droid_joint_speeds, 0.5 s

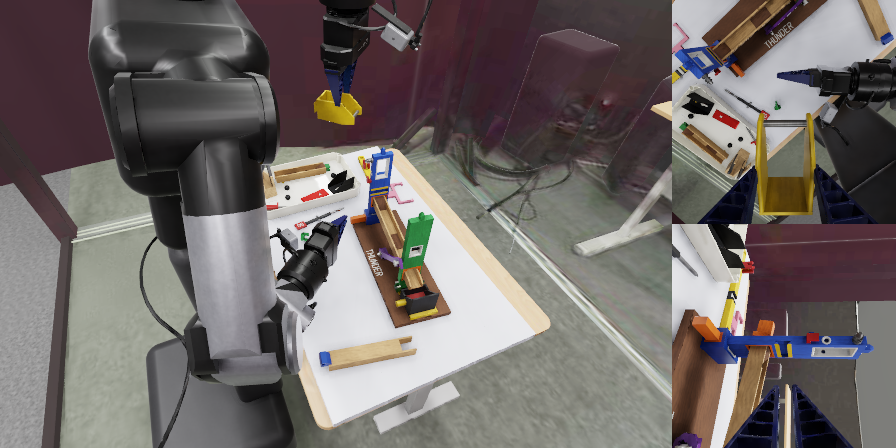R joints -1 -33 67 -84 136 42 -29, 250 -1 143, 70 70 -8, 7 5 100, 12. L joints -117 45 -63 -107 116 96 39, 247 3 467, 1 -4 -100, -70 -72 2, 42. Camera -19 -605 821, 26 64 -72, 92 -38 0

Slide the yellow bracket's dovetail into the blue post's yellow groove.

[0.00, 0.00, 0.00, 0.00, 0.00, 0.00, 0.00, 0.89, 0.10, -0.16, -0.09, 0.00, -0.20, -0.08, 0.63, 1.00]
